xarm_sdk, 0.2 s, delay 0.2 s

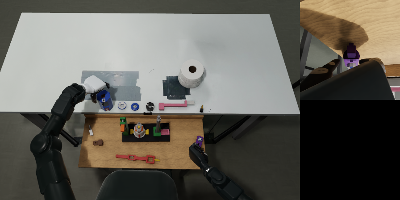R 379 -277 -34, 66 -23 -72, 32 95 0, 34, tips -17 86 194, -10 135 187, -19 101 133, -40 110 125, -61 122 120. L 596 229 128, -23 -37 -90, 85 -52 0, 90, tips 60 60 154, 54 180 154, 50 112 118, 72 114 107, 94 120 97. Camera 77 -37 1145, 44 2 -90, 5 -100 0
right.set_servo_cartesian([378.6, -277.1, -34.0, -179.7, 44.0, 161.4])
right.set_gripper_position(297)
right.move_thumb(-16.7, 86.3, 194.5)
right.move_index(-9.7, 134.8, 187.0)
right.move_middle(-18.6, 100.6, 133.4)
right.move_ring(-40.0, 109.8, 125.4)
right.move_little(-60.8, 122.2, 120.1)
left.set_servo_cartesian([595.7, 228.5, 128.0, -179.9, 26.0, 58.4])
left.set_gripper_position(767)
left.move_thumb(60.4, 59.6, 153.7)
left.move_index(54.2, 180.5, 154.4)
left.move_middle(50.3, 112.0, 117.9)
left.move_ring(71.8, 114.1, 107.0)
left.move_little(94.1, 119.6, 96.7)

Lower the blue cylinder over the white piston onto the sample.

right.set_servo_cartesian([379.0, -275.8, -37.6, -179.7, 44.0, 161.5])
right.set_gripper_position(347)
right.move_thumb(-16.7, 86.5, 194.4)
right.move_index(-9.8, 134.0, 186.7)
left.set_servo_cartesian([596.3, 228.3, 127.3, -180.0, 26.0, 58.7])
left.set_gripper_position(797)
left.move_thumb(60.5, 60.3, 154.0)
left.move_index(54.2, 180.0, 154.5)
left.move_middle(50.3, 112.0, 117.8)
left.move_ring(71.7, 114.1, 106.9)
